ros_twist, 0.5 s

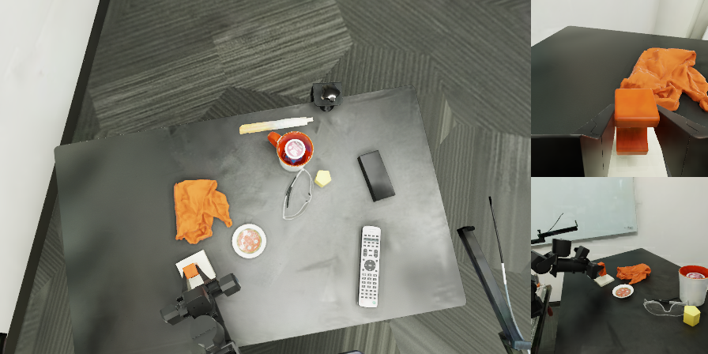R 299 76 83, 89 23 -39, 25 -97 0, 26. Camera 301 -119 1211, 16 -3 -99, -22 -97 -1

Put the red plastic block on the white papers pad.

twist: {linear: {x: -0.001, y: 0.000, z: -0.026}, angular: {x: 0.00, y: 0.01, z: 0.00}}
gripper: {position: 0.020}
